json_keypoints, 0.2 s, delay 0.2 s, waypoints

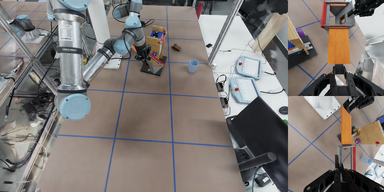R 381 -346 316, 21 21 -95, 69 66 30, 7. L 247 -130 286, -16 -53 -83, -61 -61 51, 30. Camera 414 -1141 1008, -3 58 -82, 100 6 0
{"right": {"points": [355.2, -371.2, 430.6, 371.2, -354.9, 312.0, 389.9, -336.9, 320.1]}, "left": {"points": [267.2, -67.0, 386.2, 232.0, -145.7, 298.9, 262.9, -115.2, 273.5]}}

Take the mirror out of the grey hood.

{"right": {"points": [355.7, -370.9, 430.2, 373.6, -351.8, 312.7, 387.3, -338.5, 318.7]}, "left": {"points": [260.8, -63.7, 386.0, 234.9, -133.6, 291.4, 247.2, -121.5, 281.2]}}
